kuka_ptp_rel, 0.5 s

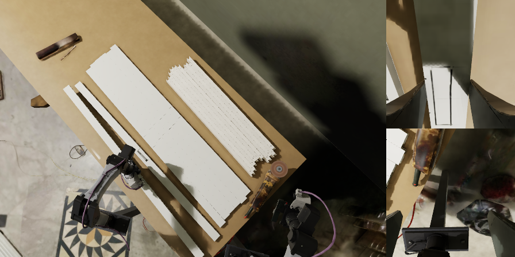R joints -12 86 110 -88 -5 -9, 272 -430 304, 43 -1 -90, -3 -100 0, 87. L joints -8 100 69 -65 11 118, 293 339 60, -13 -18 -98, -81 58 1, 41. Camera 287 -26 1456, 22 6 -97, 25 -97 -1

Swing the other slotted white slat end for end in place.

L: PTP_REL {A1 -0.16, A2 -13.75, A3 0.88, A4 -6.65, A5 11.04, A6 -2.13}
L: GRIP(0.0)
